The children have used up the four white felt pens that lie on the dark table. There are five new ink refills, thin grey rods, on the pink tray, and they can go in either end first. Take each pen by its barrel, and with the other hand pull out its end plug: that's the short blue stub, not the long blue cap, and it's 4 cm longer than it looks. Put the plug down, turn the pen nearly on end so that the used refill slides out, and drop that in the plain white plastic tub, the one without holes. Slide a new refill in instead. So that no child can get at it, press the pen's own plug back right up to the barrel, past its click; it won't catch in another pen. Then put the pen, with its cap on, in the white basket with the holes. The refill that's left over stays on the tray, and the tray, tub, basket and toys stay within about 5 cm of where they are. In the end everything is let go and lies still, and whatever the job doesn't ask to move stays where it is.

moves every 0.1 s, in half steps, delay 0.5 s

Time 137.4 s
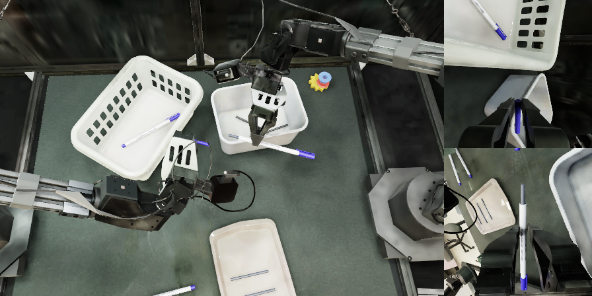C567 R514660325475582448525557578007 L482664331522556580518417553006

L522486498
L520488498
L515490498
L511492498
L508492498
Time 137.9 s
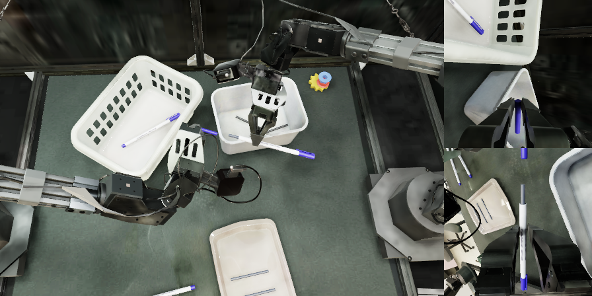C567 R514660325475582448525557578007 L486660335525550583517414547006

L506492499
L506492499
L506492499
L505494497
L505496497
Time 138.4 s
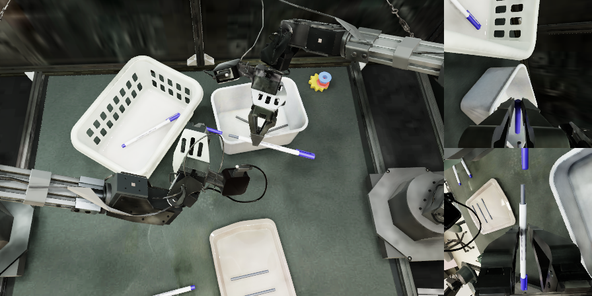C567 R514660325475582448525557578007 L487659335525550583517414547007

L503498498
hold
hold
hold
L503496501503506510495
L504490502508514521495
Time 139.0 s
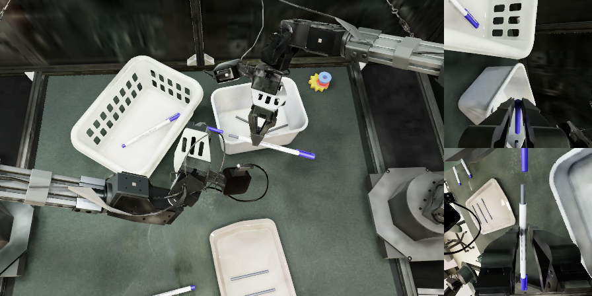C567 R514660325475582448525557578007 L488659335525550583516413547007

L505488504510520529495
L508486505509522530494
L510484505508522528495
L511480507508520528494
L511478507507518526495
L511478510507518526494
L513484506505512516494
